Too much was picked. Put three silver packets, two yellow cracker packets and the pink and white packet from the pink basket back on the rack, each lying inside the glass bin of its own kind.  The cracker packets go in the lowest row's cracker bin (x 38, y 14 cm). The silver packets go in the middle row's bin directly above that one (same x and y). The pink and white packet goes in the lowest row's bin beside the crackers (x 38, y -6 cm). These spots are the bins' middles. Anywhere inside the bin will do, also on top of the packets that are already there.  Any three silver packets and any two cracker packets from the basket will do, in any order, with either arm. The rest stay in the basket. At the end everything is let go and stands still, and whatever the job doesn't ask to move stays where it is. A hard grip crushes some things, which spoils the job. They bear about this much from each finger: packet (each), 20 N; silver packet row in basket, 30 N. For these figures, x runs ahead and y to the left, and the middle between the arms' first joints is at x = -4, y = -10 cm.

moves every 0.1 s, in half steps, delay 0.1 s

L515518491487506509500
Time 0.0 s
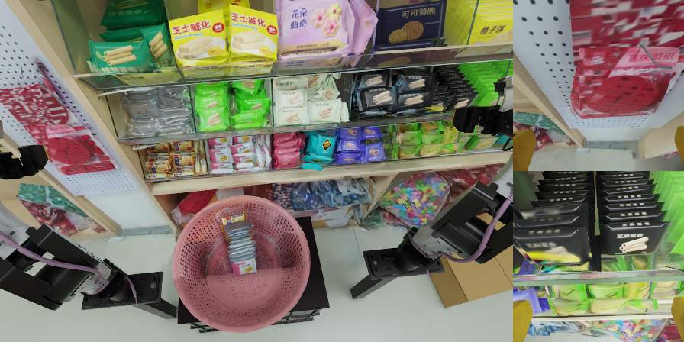C557 R640634379494554584600501507094 L356634355493554584600500509094

L530534482476512518500
L560550475463522529500
L583556469457528537500
L613556469452536542500
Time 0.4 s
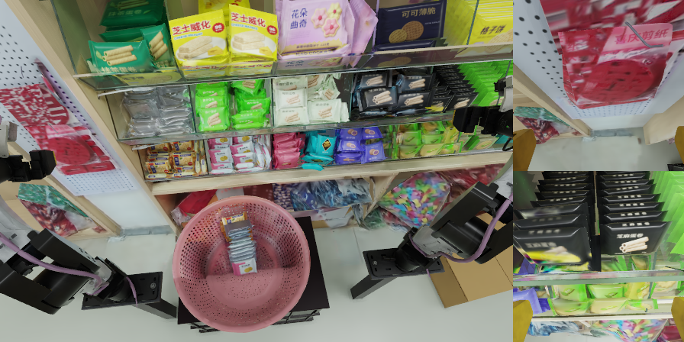C557 R640634379494554584600501507094 L366640354495565576599513495094

L627558470450540544500
L633562471456540543500
L625566470460536541500
L615566467469528538460
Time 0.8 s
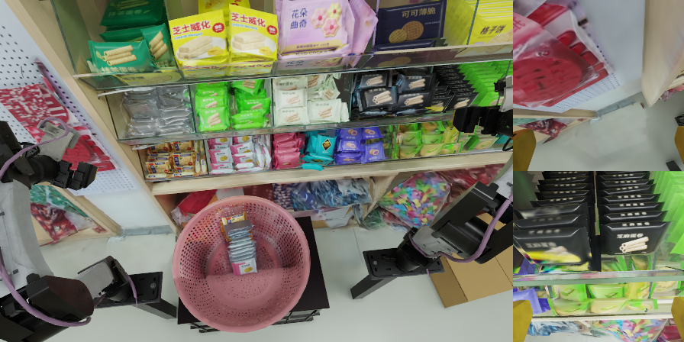C557 R640634379494554584600501507094 L389647352501577564589528465094

L607562473477522532460
L605562473484516527470
L604560475490512523490
L614560475495512518494
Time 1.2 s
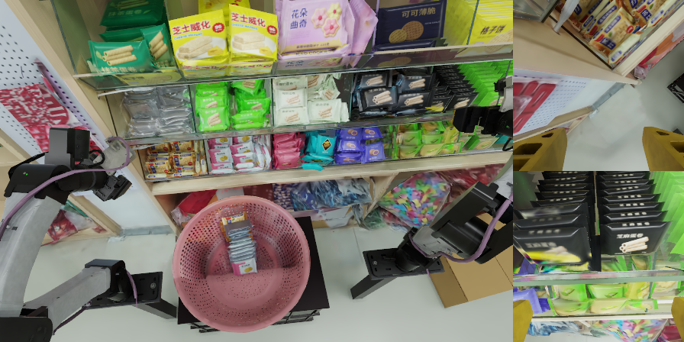C557 R640634379494554584600501507094 L416659346504585553570535438046

L620562480499512514500
L630570479501514512500
L638574477503518512500
L643578472503518512500
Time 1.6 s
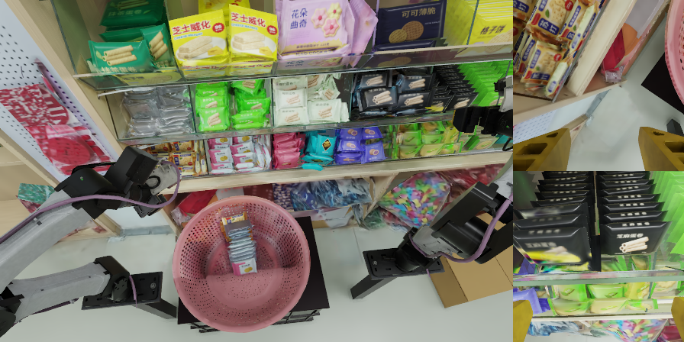C557 R640634379494554584600501507094 L440672339506588547551538423046

L643576472503520510500
L645574470503520508500
L645576470501524510500
L651570474503526506500
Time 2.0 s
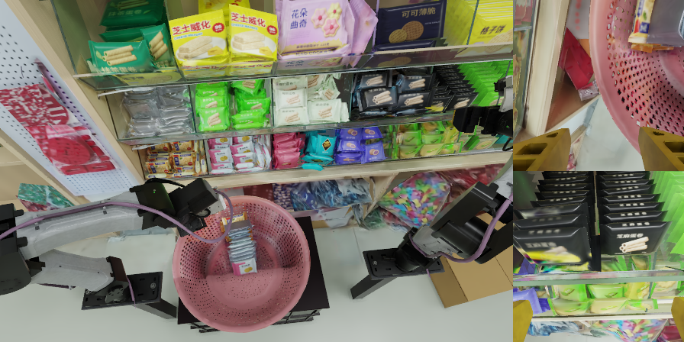C557 R640634379494554584600501507094 L460687332504591542534538414046

L658560483504526500500
L626560500506518497500
L593568514506512499500
L540562521504504502500
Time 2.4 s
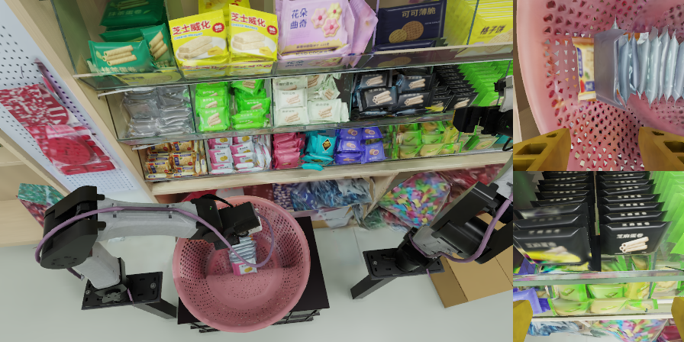C557 R640634379494554584600501507094 L481700328507591540521538410046

L512554525503500506500
L502526522
L499512518
L495506512
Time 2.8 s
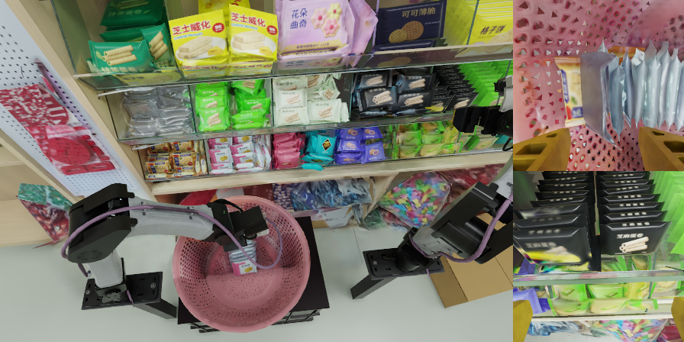C557 R640634379494554584600501507094 L483706330506591541521539410046

L493506507
L491506507501500506500
L489506507501500506500
L489506507501498506500
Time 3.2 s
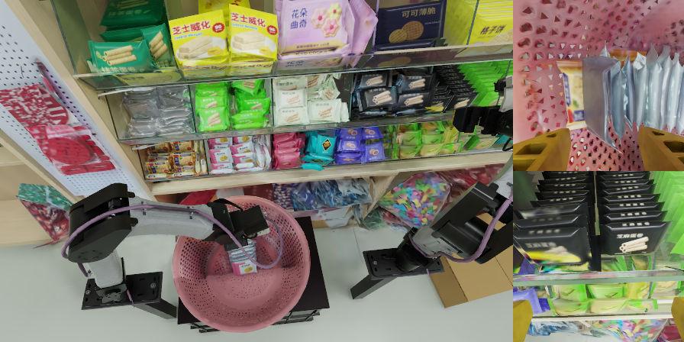C557 R640634379494554584600501507094 L483706331506591541520539410046

L492504505
L494502503
L496500502
hold
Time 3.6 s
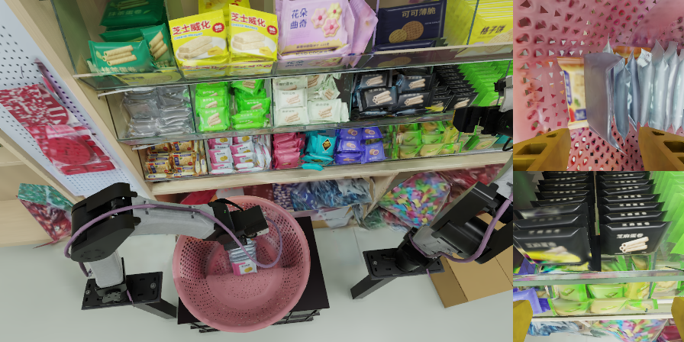C557 R640634379494554584600501507094 L482707331504591541520540410046

hold
hold
hold
hold
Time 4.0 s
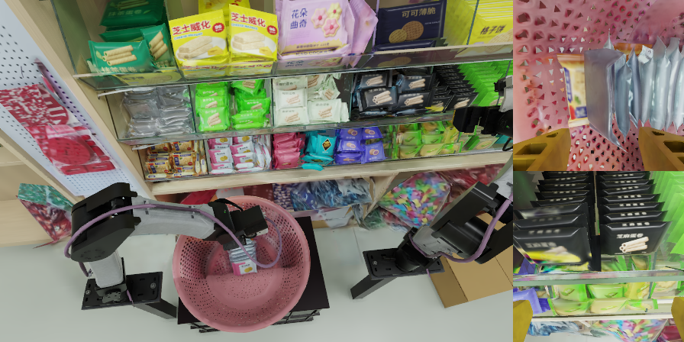C557 R640634379494554584600501507094 L482707331503591541520540410046

hold
L504498500
L517512507502502494500
L531528515503502492500
L528544520502500494500
L522548524
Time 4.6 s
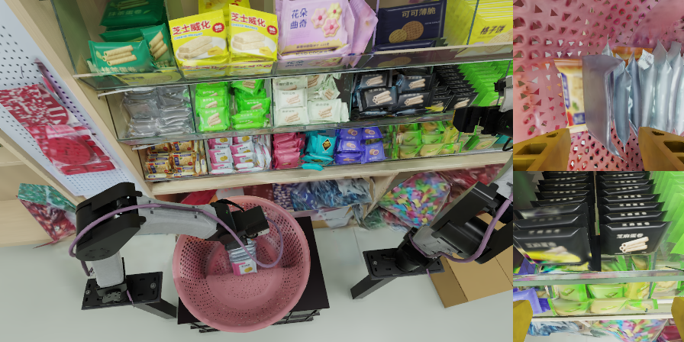C557 R640634379494554584600501507094 L483711333503591541520540410046

L516538523502500494500
L516526519503500492500
L509524513
L503526508500500498500
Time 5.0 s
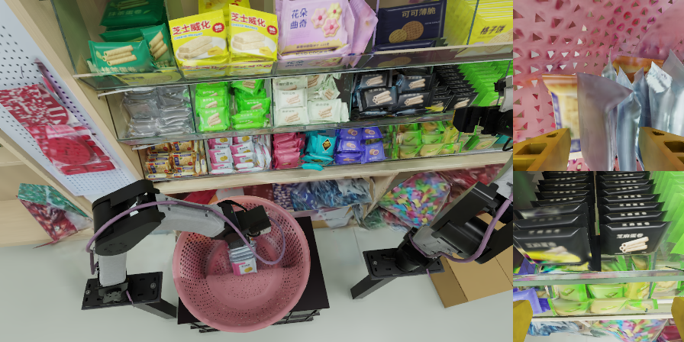C557 R640634379494554584600501507094 L484716336503591542521540411046

L500520506
L496516502
L498510500500500498495
L500508498500500498495
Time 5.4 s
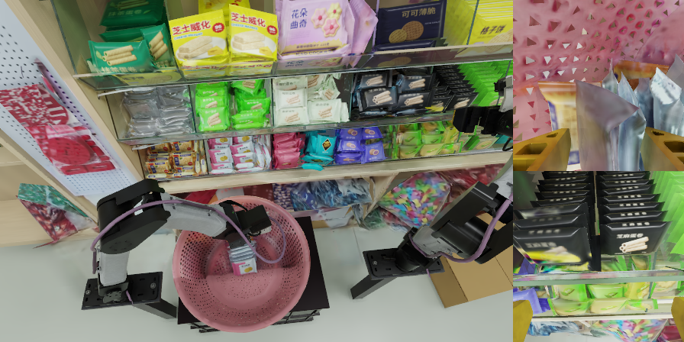C557 R640634379494554584600501507094 L484718337503591542521540411044

L498510496500500498493
L498510496500500498493
L499508494500500500493
L499508494500500500493
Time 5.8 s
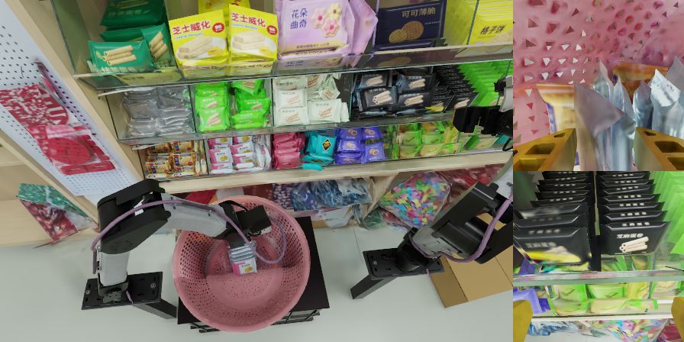C557 R640634379494554584600501507094 L484718337503591542521540411035

L499508492500500500493
L499508492500500500493
L499508492500500500493
L499508492500500500493
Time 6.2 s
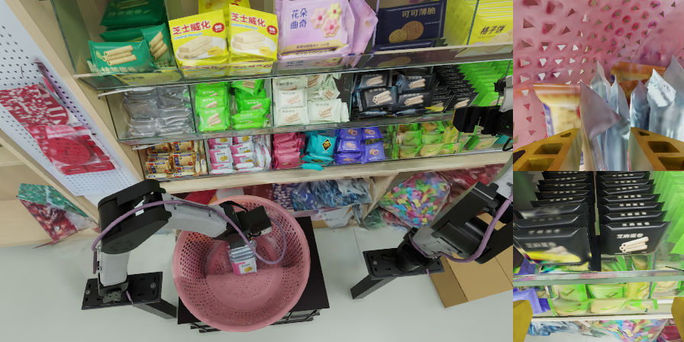C557 R640634379494554584600501507094 L485719336503591542521540411028

L499508492500500500495
L499508494
L499506494
L497506494
L489508491498498502507
L479510490498496506500
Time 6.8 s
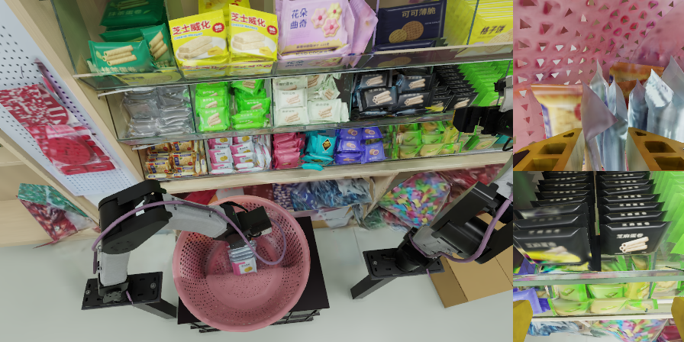C557 R640634379494554584600501507094 L485719336503591542521540411027

L475490486499496508500
L473472482501494510500
L473438484511494513500
L471408486521494516500
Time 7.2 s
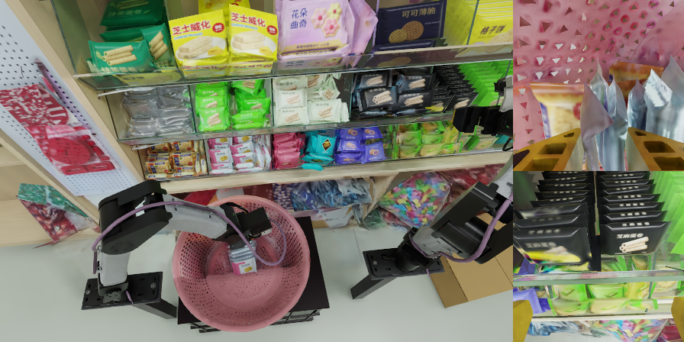C557 R640634379494554584600501507094 L483718335500590543521542412026

L482378480535500513500
L498358478549506508500
L508370473548510502500
L513390469542512499500
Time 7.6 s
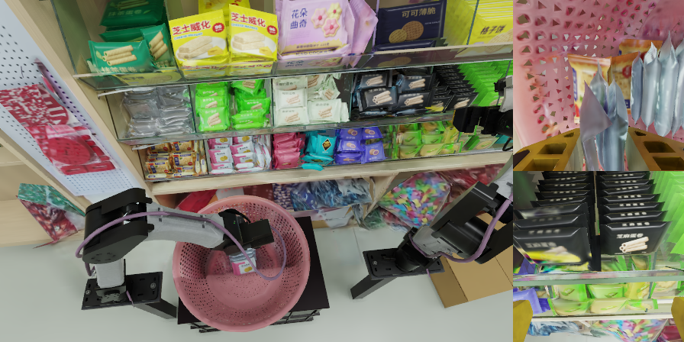C557 R640634379494554584600501507094 L483704329498582557513557419026

L505424486528506498500
L498446500518500498500
L497458508510496497500
L501460510508496495500
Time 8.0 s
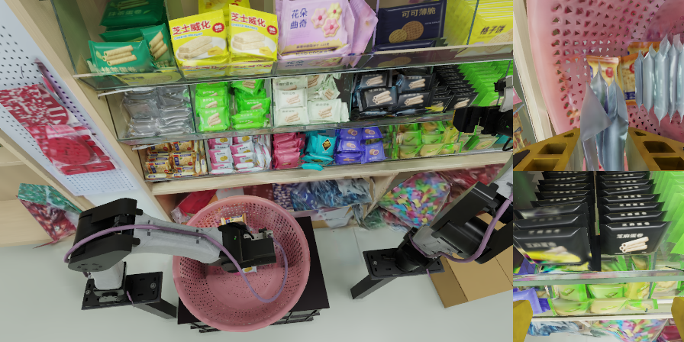C557 R640634379494554584600501507094 L483699326498576565508565424026

L503462508507496493500
L503464506507498493500
L503468506505498492500
L504478504502498494500
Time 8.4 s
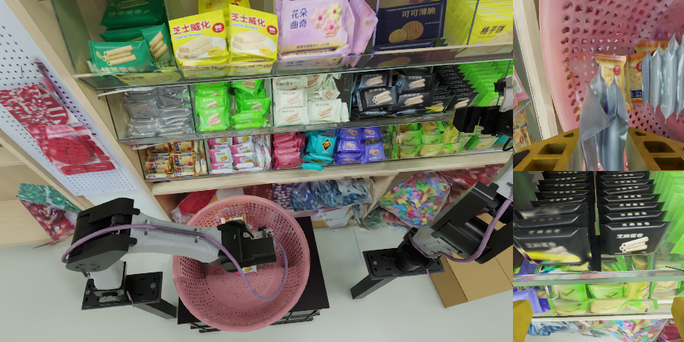C557 R640634379494554584600501507094 L484696326499575566510566426026

L502490502
hold
L498504500
hold
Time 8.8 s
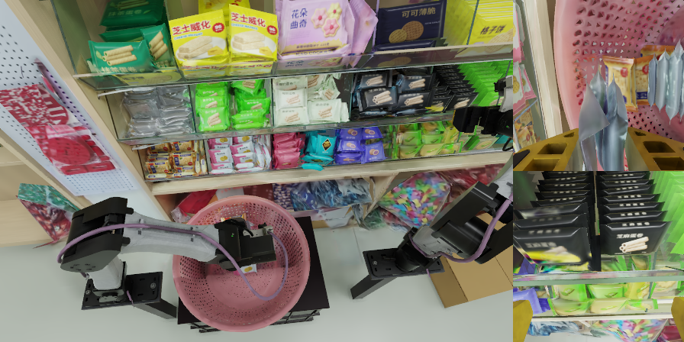C557 R640634379494554584600501507094 L484694327500574567512566426026

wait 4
L478486504503502508500
L457470510507504517500
L432440516510504521500
L414418521512506521500
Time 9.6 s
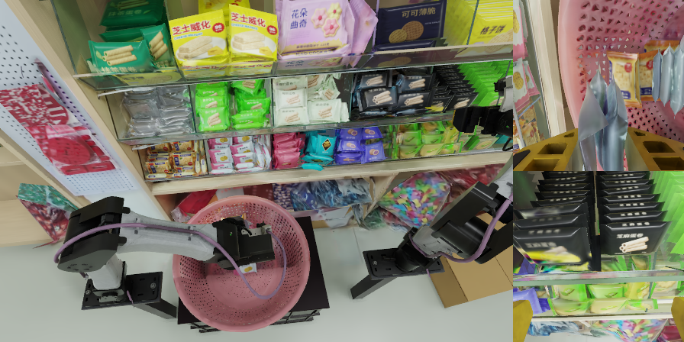C557 R640634379494554584600501507094 L480688328498573569510568428026

L400394526514506519500
L391382529514506519500
L389374531515506517500
L389374529513508517500
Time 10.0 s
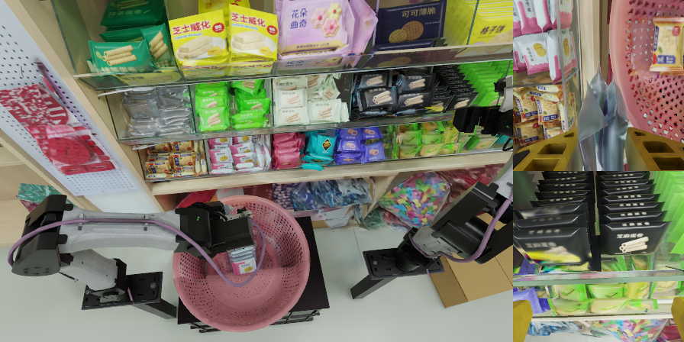C557 R640634379494554584600501507094 L467670333499568573511573432026

L399374528511510515500
L411372527511512513500
L433362533512516503500
L447360538514518495500
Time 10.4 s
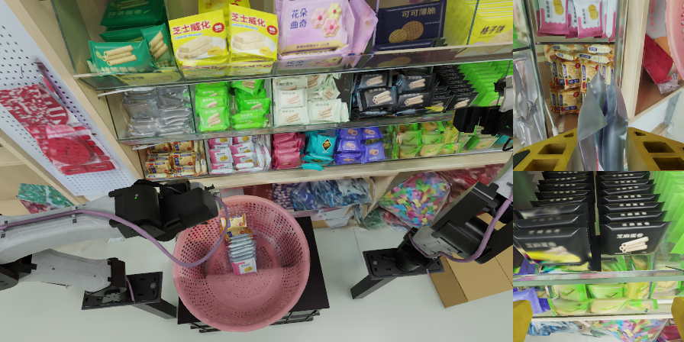C557 R640634379494554584600501507094 L451648338500563578511577437026

L452368548517516491500
L458382553515514487500
L473408560515516487500
L491422563515518487500
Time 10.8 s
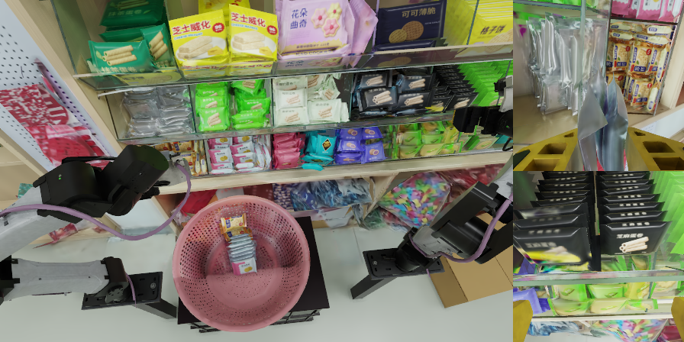C557 R640634379494554584600501507094 L438628347502555583518582445026

L502440572517520487500
L507444581521518486500
L509456589521518484500
L510466591521516486500
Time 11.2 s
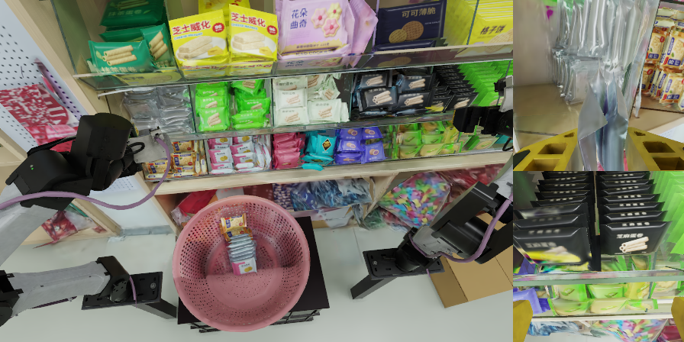C557 R640634379494554584600501507094 L430621358501550586523584451026

L512484595519516488500
L512496599517514491500
L512506593515512493500
L511510585515512493500
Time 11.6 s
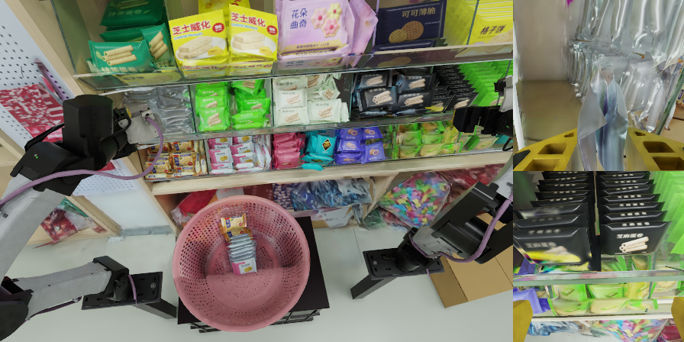C557 R640634379494554584600501507094 L424623370499547588526585455026

L516510570515512493500
L519510558515512493500
L524512548513514493500
L522524548510512495500
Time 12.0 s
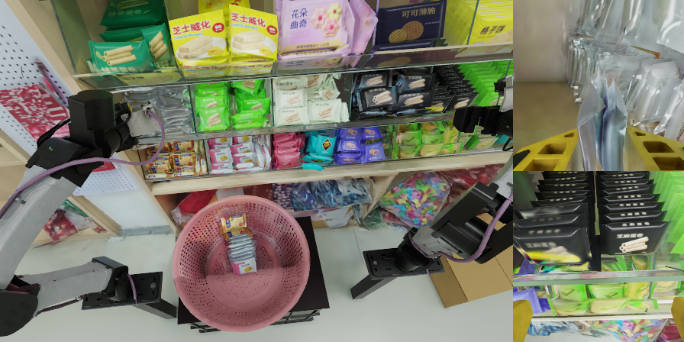C557 R640634379494554584600501507094 L423626376500545589528586457026

L517540542504510498500
L511554535498506502500
L512536525498506500500
L510514521502506500500
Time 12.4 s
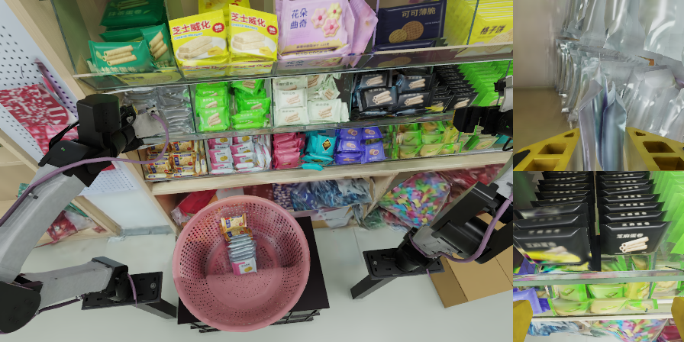C557 R640634379494554584600501507094 L423633379500547588527585455026

L510504519504506498500
L511504517504506498500
L513504517504506498500
L513504517504506498500
L511504515504506498500
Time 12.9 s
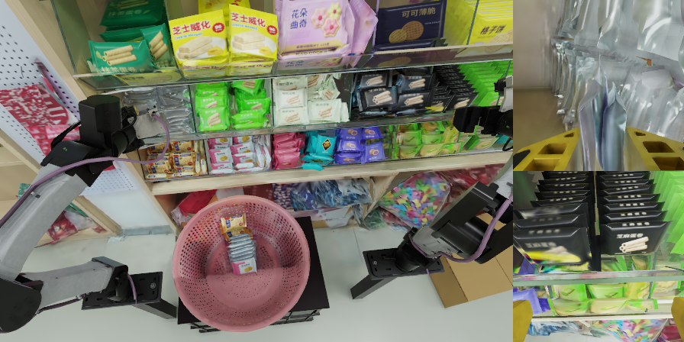C557 R640634379494554584600501507094 L423633380500547588527585455026

L511502511502506498500
L510500505
L510500501
L508500499
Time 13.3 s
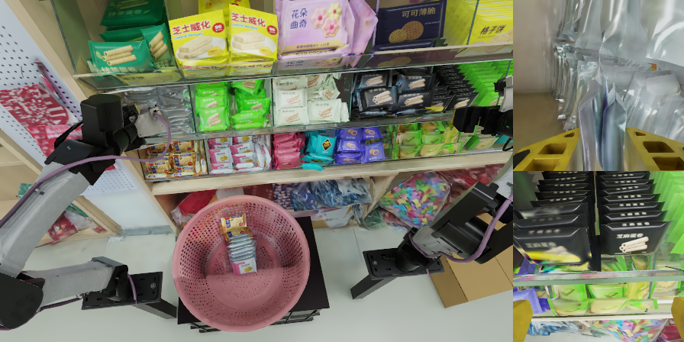C557 R640634379494554584600501507094 L423633382501546589527586456026

L506498499
L504498498
hold
hold
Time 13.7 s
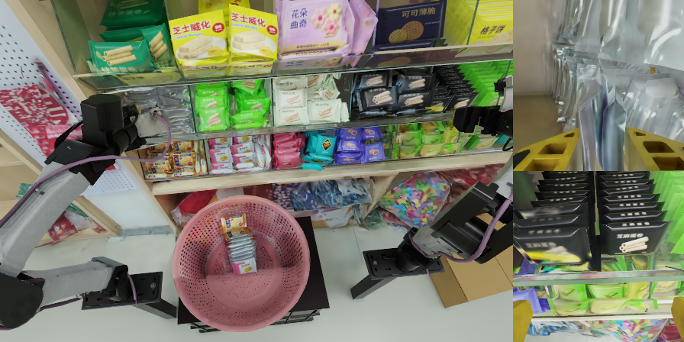C557 R640634379494554584600501507094 L424633382502546589527585455026

hold
L500500498500500500514
L500500498500500500511
L495508494496498502506
L491522487490496503500
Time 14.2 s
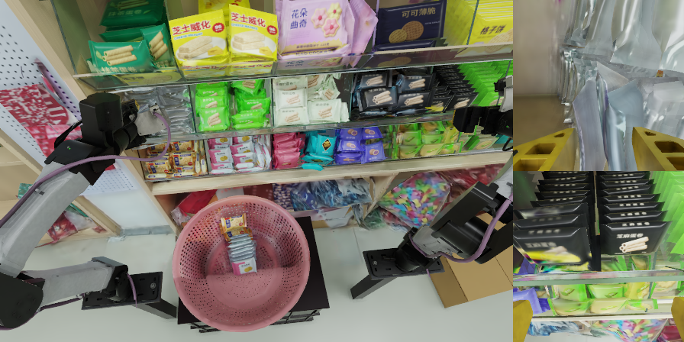C557 R640634379494554584600501507094 L424632382502543590527586458037

L488518475488494503500
L485514461486494505500
L483504440486492505500
L480496424486490505500
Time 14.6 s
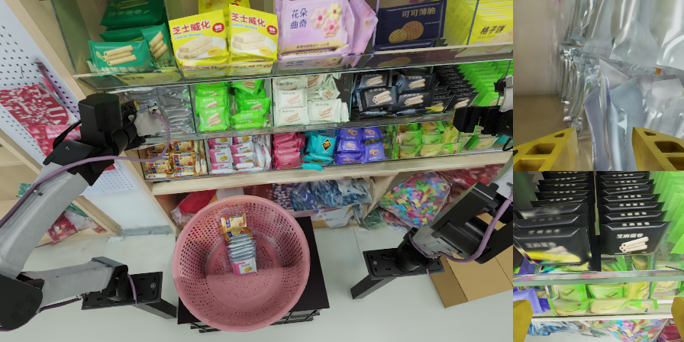C557 R640634379494554584600501507094 L424631380502545590527586457037

L478500408479484506500
L472502401477478506500
L491488391479478506500
L506478382481480508500
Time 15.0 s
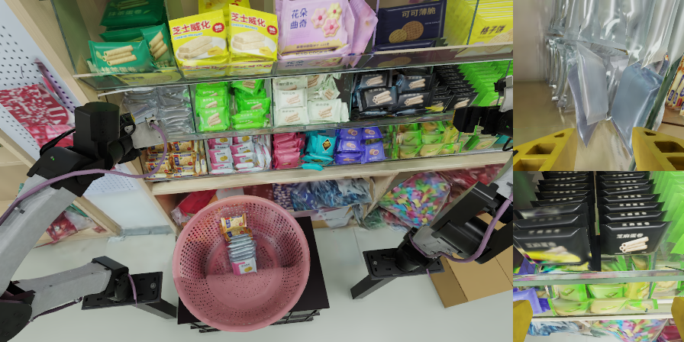C557 R640634379494554584600501507094 L425631366499553585527582449037

L540484377481496512500
L556498378481506516500
L574544386478520528540
L581578396477532538540
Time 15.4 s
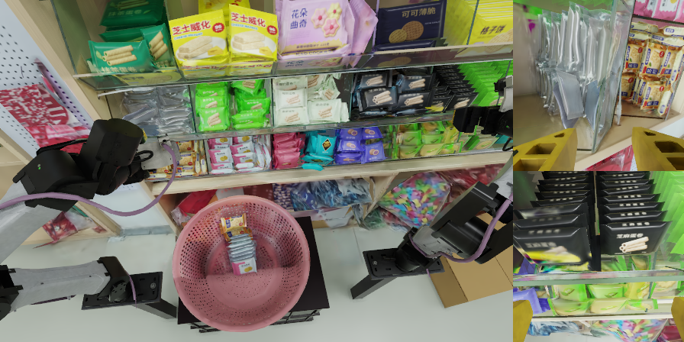C557 R640634379494554584600501507094 L444630344511563577511577437065

L574610408478538546530
L567626417480542550510
L565638423482546553505
L570640426482550551500
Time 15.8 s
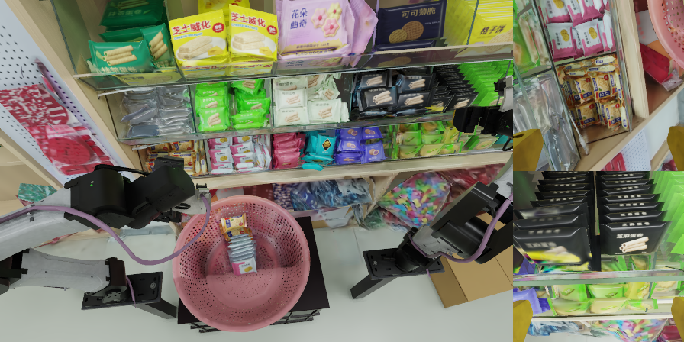C557 R640634379494554584600501507094 L457648331512574567478568429085

L575640424482554549500
L581638422480558549500
L583638421480560549500
L581640420478562550500
